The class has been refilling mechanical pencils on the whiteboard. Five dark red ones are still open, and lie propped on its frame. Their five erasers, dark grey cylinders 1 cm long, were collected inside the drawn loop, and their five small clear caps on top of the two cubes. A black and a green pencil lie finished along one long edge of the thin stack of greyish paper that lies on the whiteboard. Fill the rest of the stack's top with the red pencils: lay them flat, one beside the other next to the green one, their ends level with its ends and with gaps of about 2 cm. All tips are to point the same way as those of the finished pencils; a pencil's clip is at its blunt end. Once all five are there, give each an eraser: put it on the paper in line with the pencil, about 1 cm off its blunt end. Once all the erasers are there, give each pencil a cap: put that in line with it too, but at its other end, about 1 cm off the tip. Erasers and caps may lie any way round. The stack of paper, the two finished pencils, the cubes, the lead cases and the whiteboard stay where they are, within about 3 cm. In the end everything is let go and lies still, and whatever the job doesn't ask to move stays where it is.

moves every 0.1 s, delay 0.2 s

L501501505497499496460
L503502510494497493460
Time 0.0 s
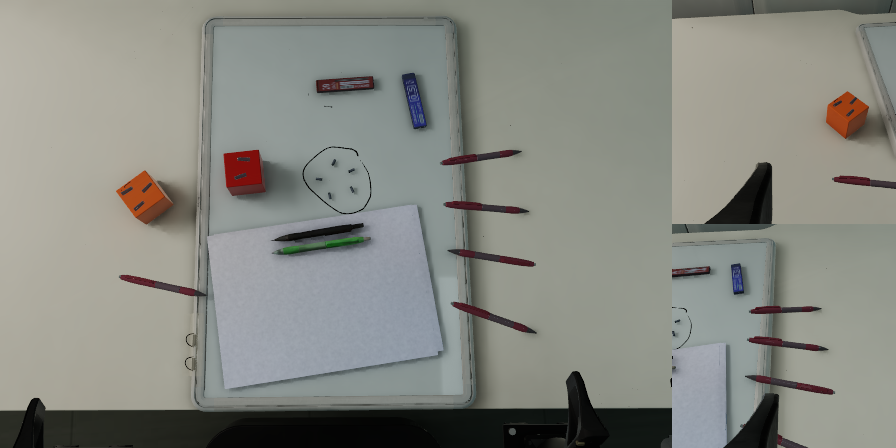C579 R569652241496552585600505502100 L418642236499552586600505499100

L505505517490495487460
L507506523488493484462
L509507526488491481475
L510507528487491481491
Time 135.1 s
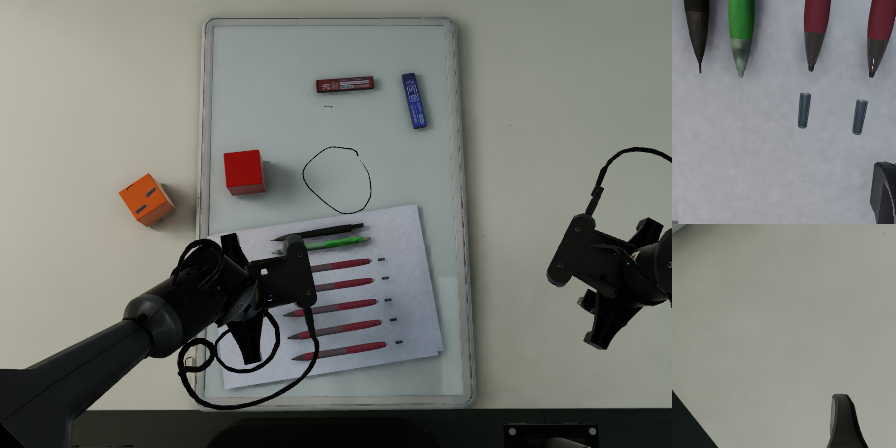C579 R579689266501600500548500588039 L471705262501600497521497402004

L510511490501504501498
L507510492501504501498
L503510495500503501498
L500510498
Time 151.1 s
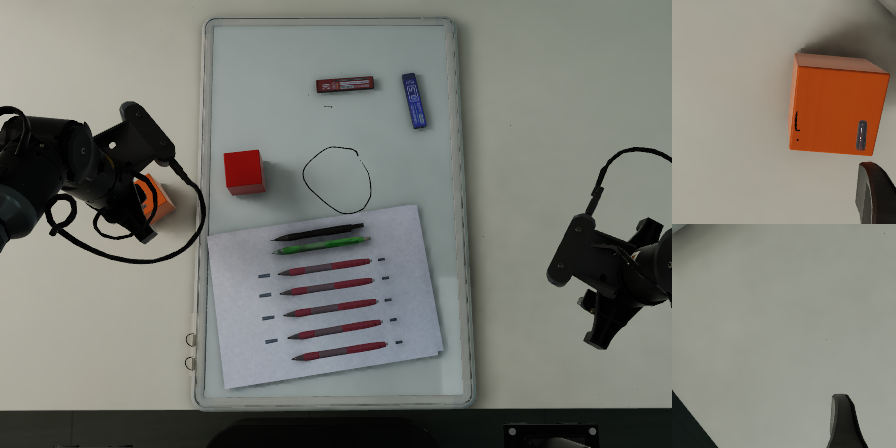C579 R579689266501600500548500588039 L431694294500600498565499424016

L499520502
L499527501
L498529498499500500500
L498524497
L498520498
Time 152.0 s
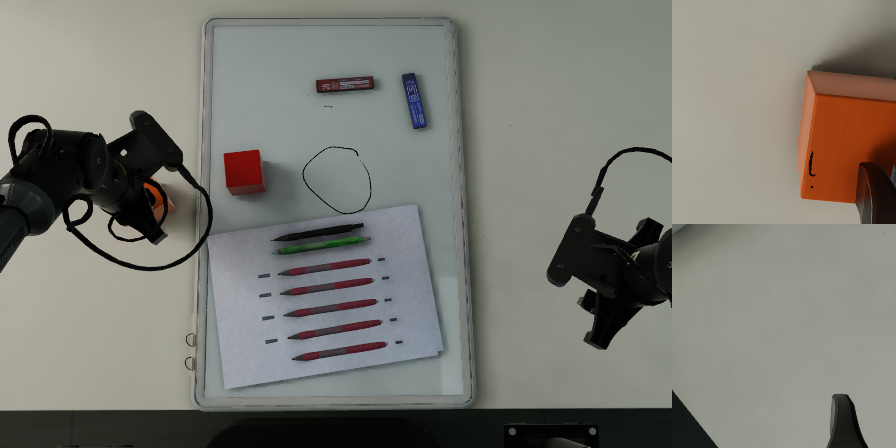C579 R579689266501600500548500588039 L431705296500600500566500425016

L499503496498501500484
L499501496498500500484
L500490495498501500500
L502479493498503500500
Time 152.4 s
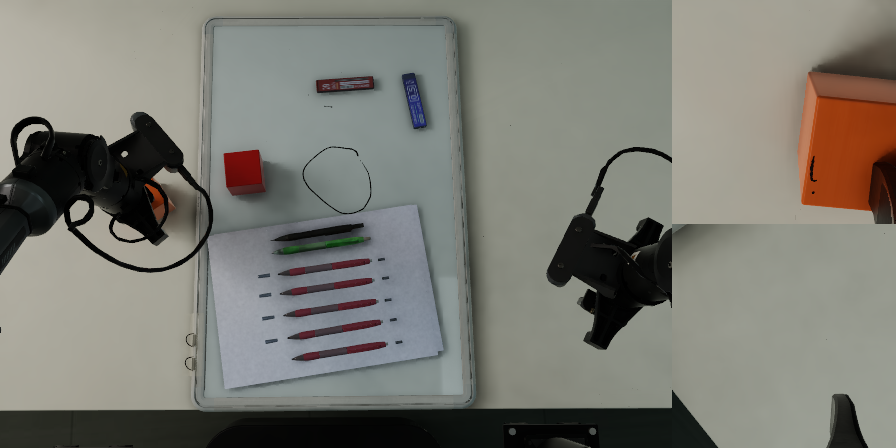C579 R579689266501600500548500588039 L431706296501600500566500425004

L512480483499506500500
L521483474499508500500
L528492466499511500498
L530499463499511500498
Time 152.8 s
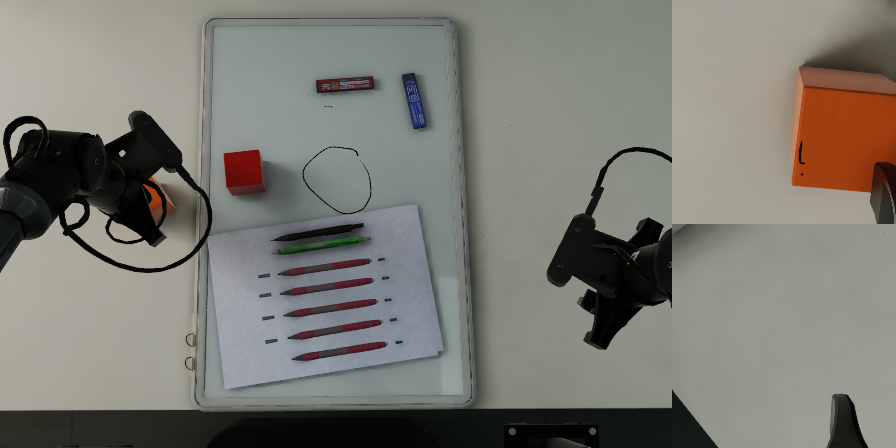C579 R579689266501600500548500588039 L433702294501600500565499424004

L530501464499511500498
L530502467500510500498
L531502467501510500498
L530502467501510500498
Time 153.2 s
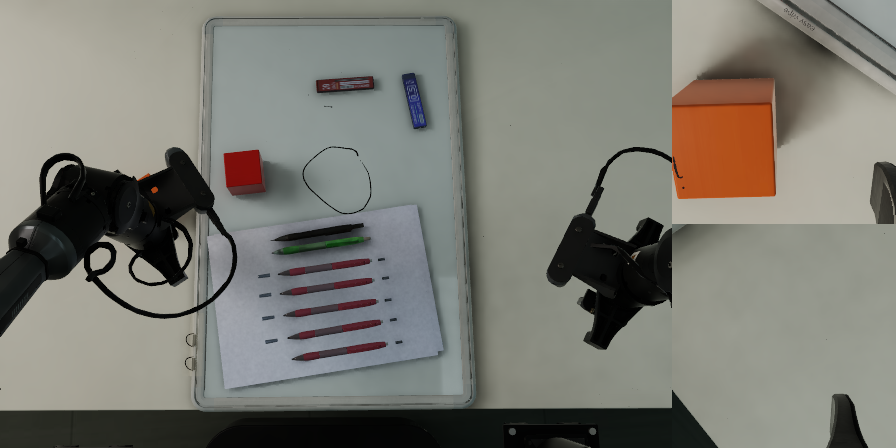C579 R579689266501600500548500588039 L442701282501600497555497416004

L530502467501510500498
L529502467501510500498
L529502467501510500498
L529502467501510500498
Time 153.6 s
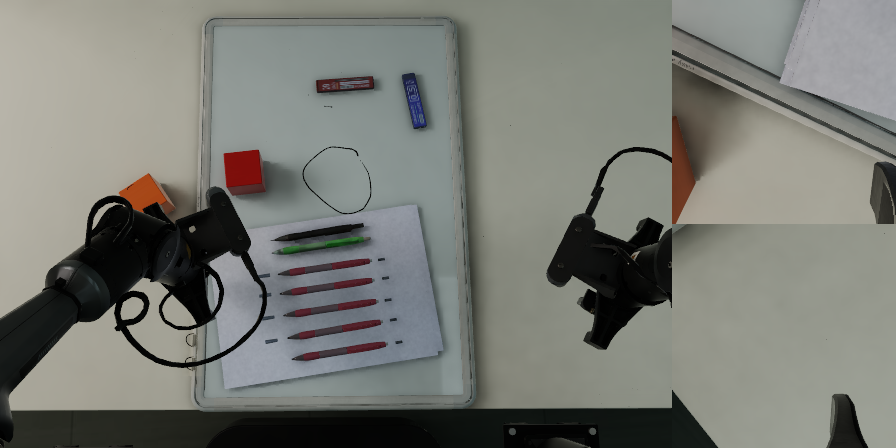C579 R579689266501600500548500588039 L453703271501600497545497411004

L528502468501510500498
L528502468501511501498
L528503468501511501498
L528503467501511500498
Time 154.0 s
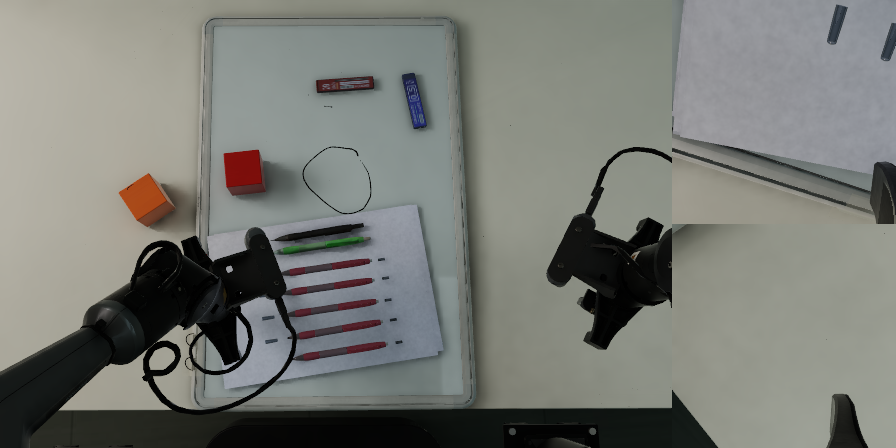C579 R579689266501600500548500588039 L463704260501600497536497407004

L526504468501511500498
L523506471501510501498
L516505478501508501498
L511509482500507502498
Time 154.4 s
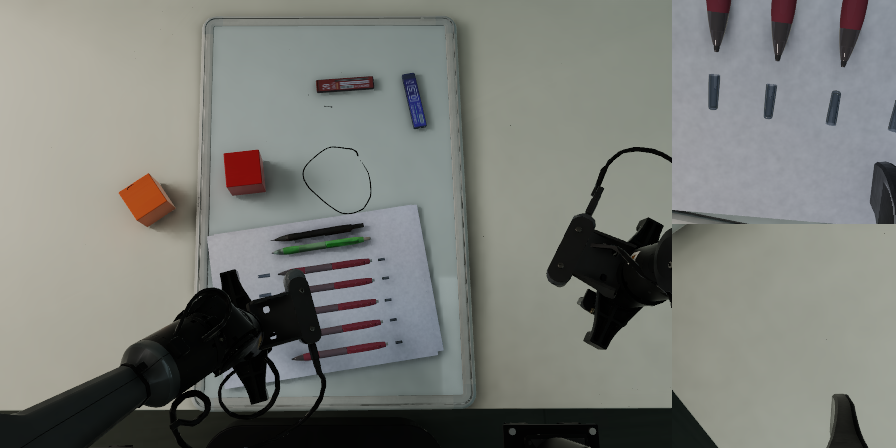C579 R579689266501600500548500588039 L473705250501600498526498403004

L508511486500506502498
L507512487500506502498
L506511490501506501498
L503508494501505501498
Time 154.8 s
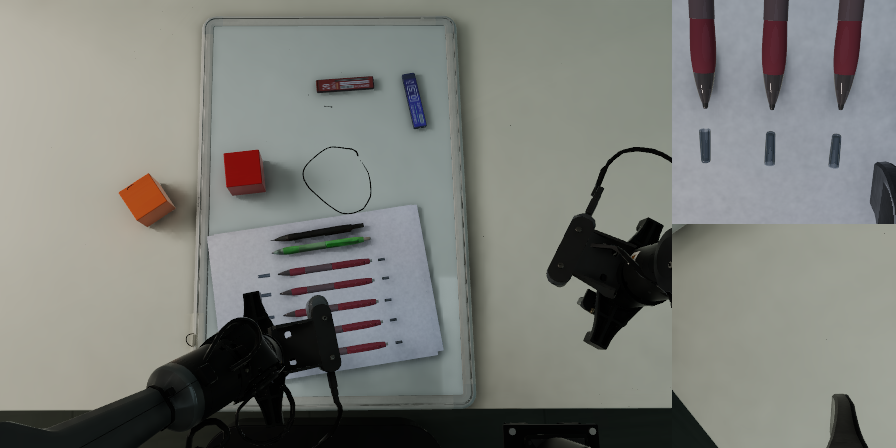C579 R579689266501600500548500588039 L477706245501600498520498402004

L499508497501503501498
L496509498
L495511499
L495512499500503502498
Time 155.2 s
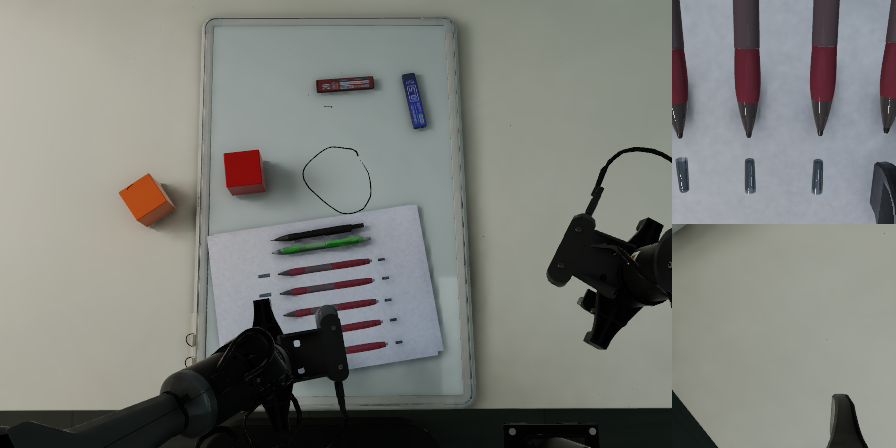C579 R579689266501600500548500588039 L480709243502600498517498402004

L495512499500503502498
L495510499500503502498
L495507499
L495504499
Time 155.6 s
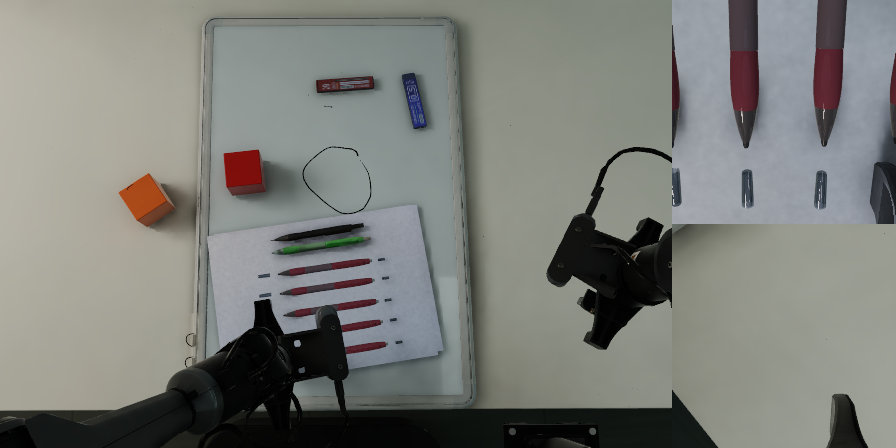C579 R579689266501600500548500588039 L480711243501600499518498402004

L495503499
L495503499
L496502499
L497501500
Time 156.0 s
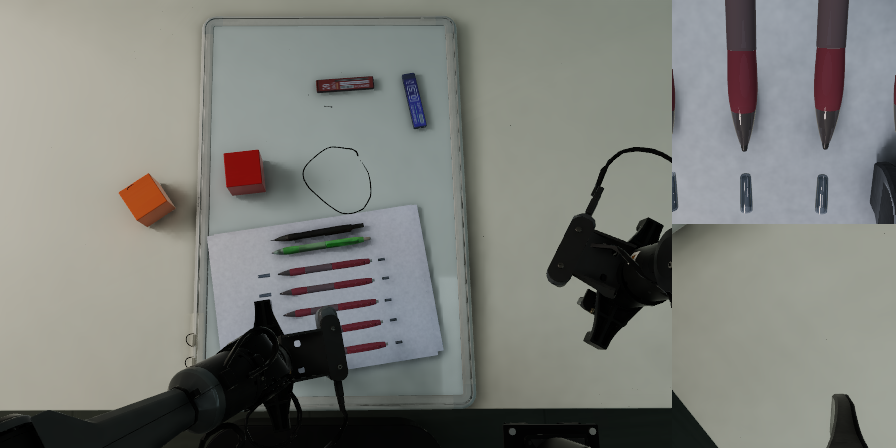C579 R579689266501600500548500588039 L479712243501600498517498401004

hold
hold
hold
hold
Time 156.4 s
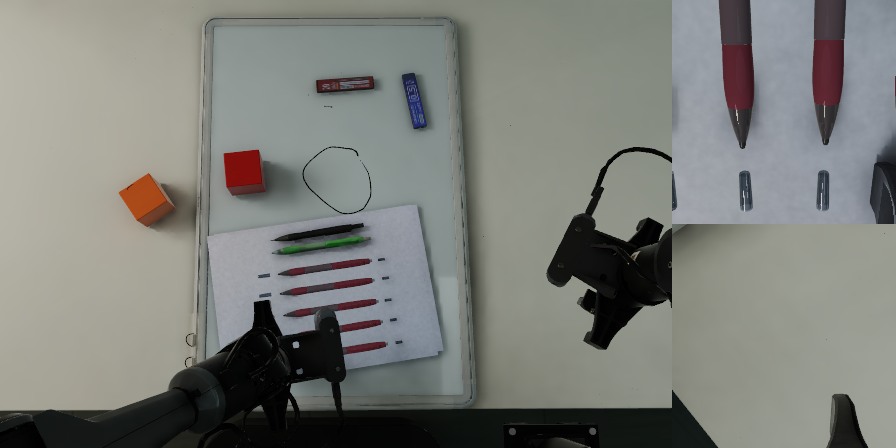C579 R579689266501600500548500588039 L479713243500600499515499401004

L500499500500499500514
L500497500500500500514
L500487500500498500510
L499476500
L493466503500493500500
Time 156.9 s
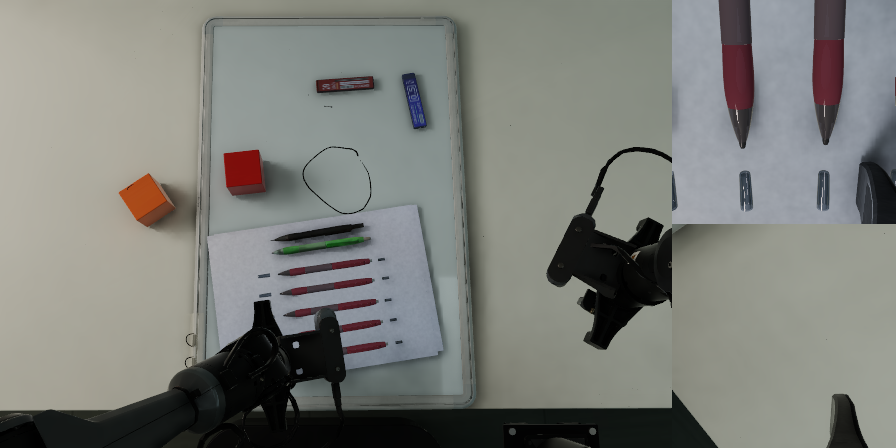C579 R579689266501600500548500588039 L479713243500600499515499401016

L487462506500489500500
L478466509500486500524
L471471511500485500524
L465478511500485500513
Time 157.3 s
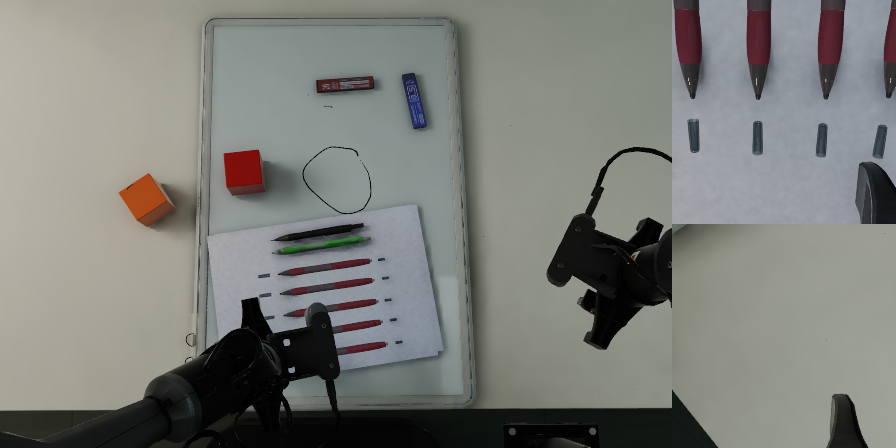C579 R579689266501600500548500588039 L476704243500600499521499402022

L462483511499486500500
L461487511499486500500
L461488511499486500500
L462489510499486500500
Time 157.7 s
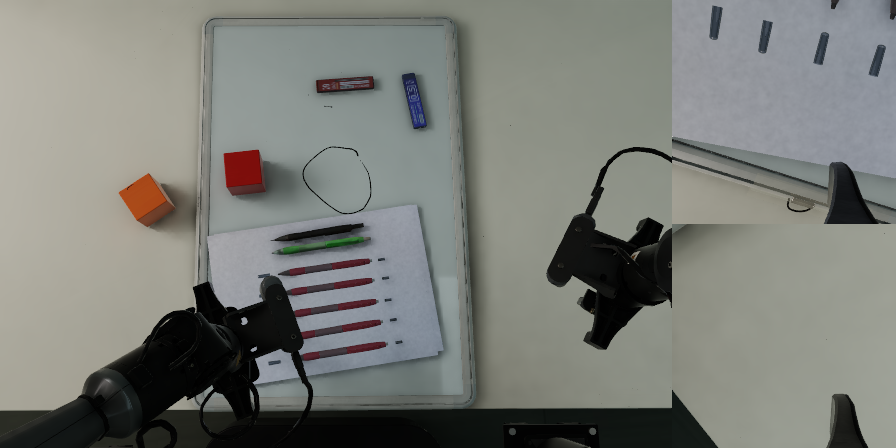C579 R579689266501600500548500588039 L465698248500600499537499407040

L462489510499486499500
L463489509499487499500
L463489509499487499500
L465490509499487499500
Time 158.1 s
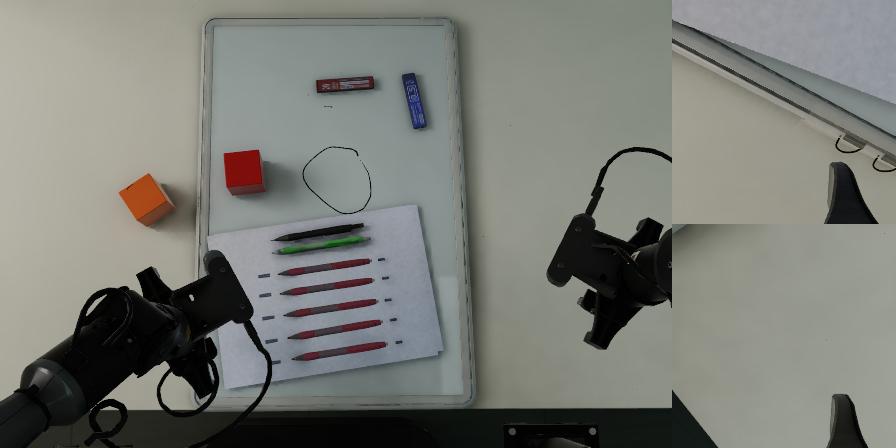C579 R579689266501600500548500588039 L452695253500600499551500414040

L468491508499487499500
L477492505499490499500
L481492503499491499500
L485493503500492499500
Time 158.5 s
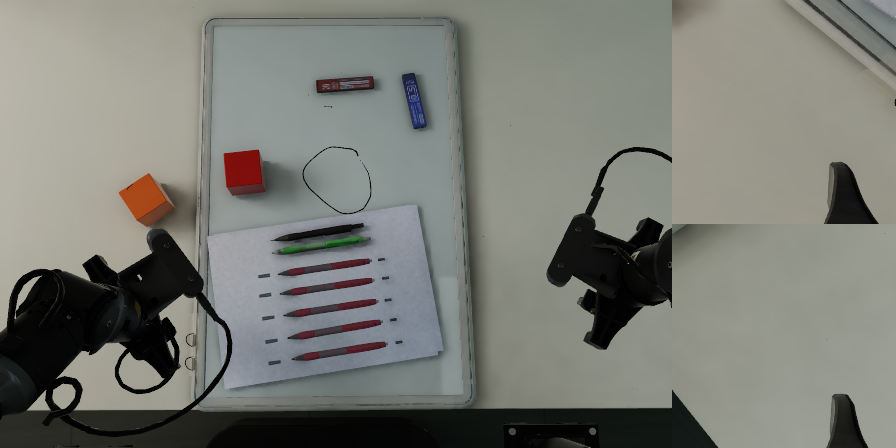C579 R579689266501600500548500588039 L440693257500600499563500422040

L487493503500493499500
L489493503500494498500
L494493502500495498500
L496493502500496498500
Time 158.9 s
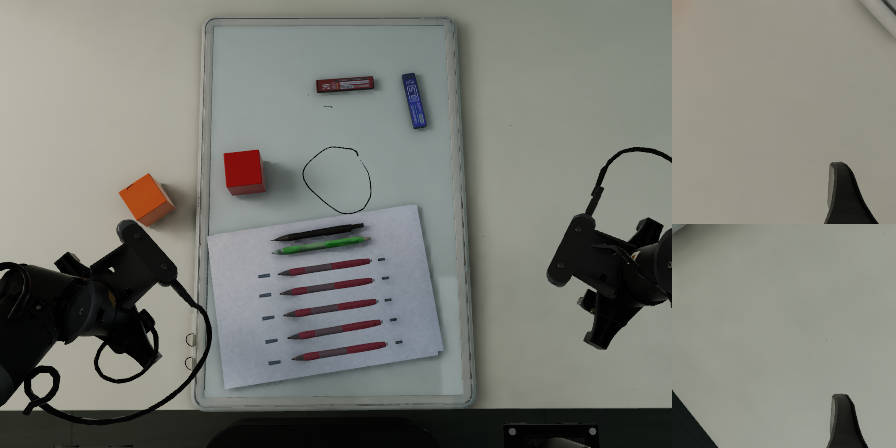C579 R579689266501600500548500588039 L434692259499600499569500427040

L496493503500495499500
L495492504501494499500
L495492505501494498500
L495493504501495498500
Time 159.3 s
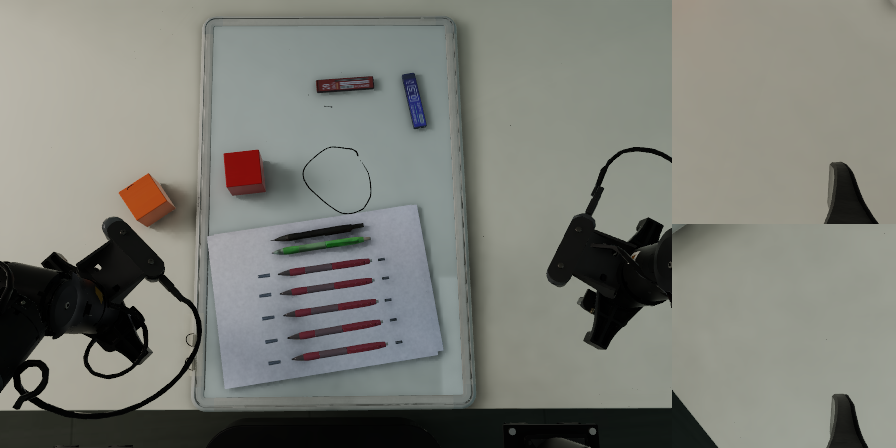C579 R579689266501600500548500588039 L431692259499600498571499430040

L498493503501496499500
L501493502
L503493502
L503494502
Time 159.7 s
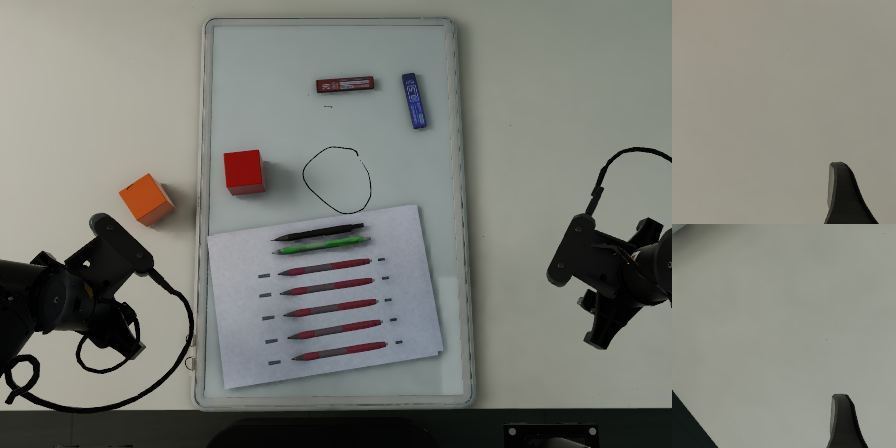C579 R579689266501600500548500588039 L429692260499600498574499433040

L503494502
L502494502
L502495502
L502497501
hold
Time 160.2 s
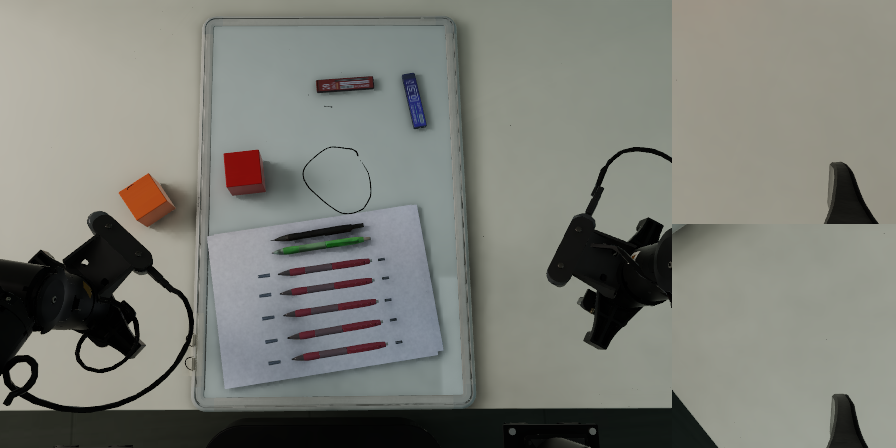C579 R579689266501600500548500588039 L429691260500600499575499434040

hold
hold
hold
hold
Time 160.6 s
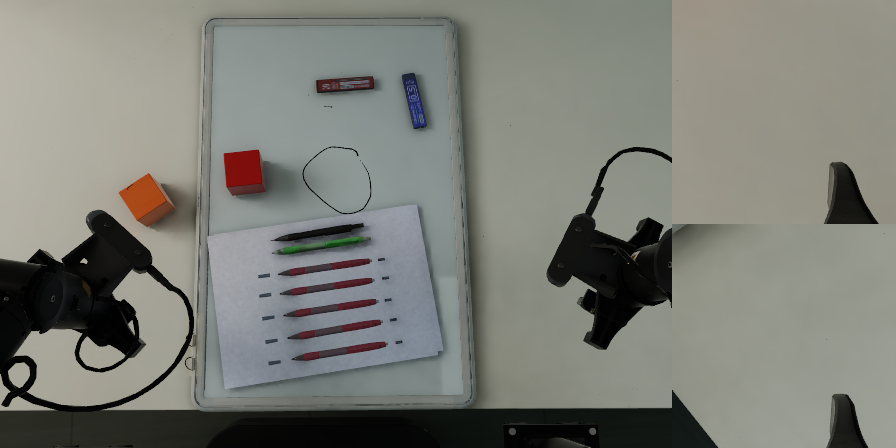C579 R579689266501600500548500588039 L429690260500600499575499434040

hold
hold
hold
hold
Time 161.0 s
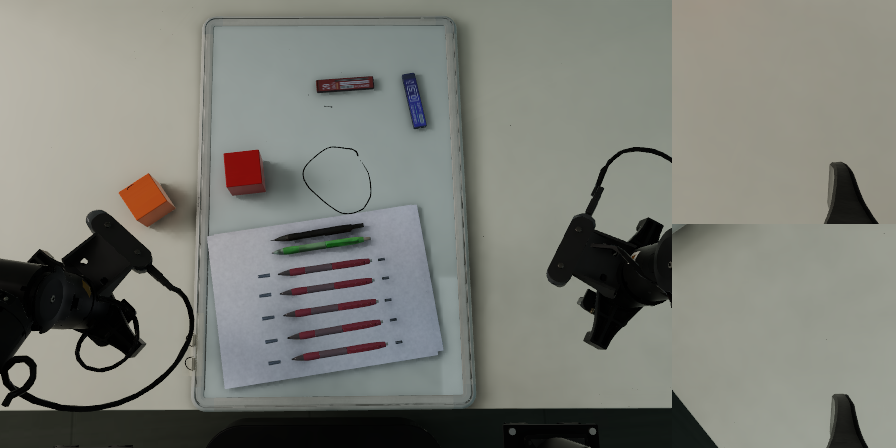C579 R579689266501600500548500588039 L429690260500600499575499434040

hold
hold
hold
hold
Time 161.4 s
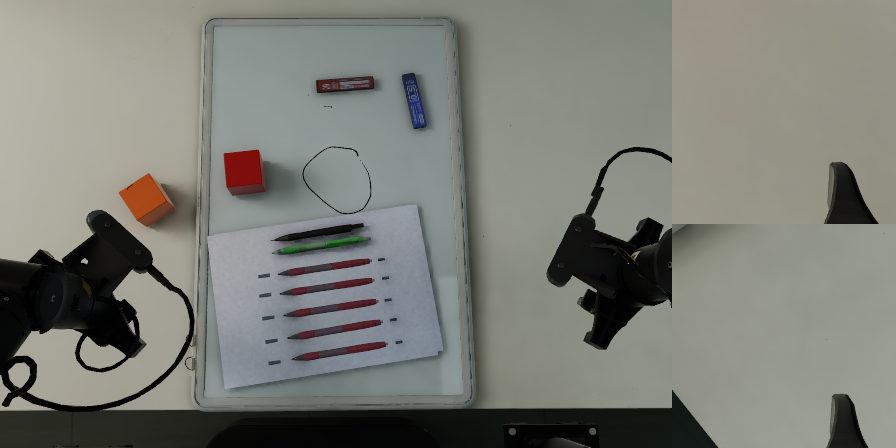C579 R579689266501600500548500588039 L430690260500600499575499434040

hold
hold
hold
hold
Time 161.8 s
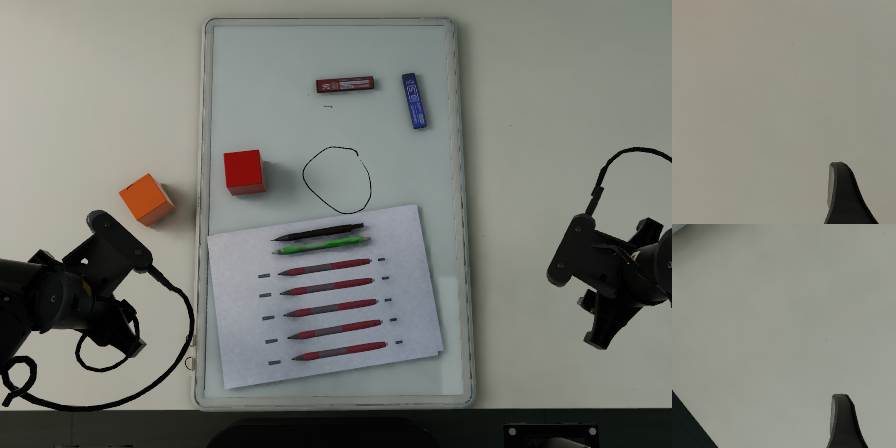C579 R579689266501600500548500588039 L430690260500600499575499434040

done
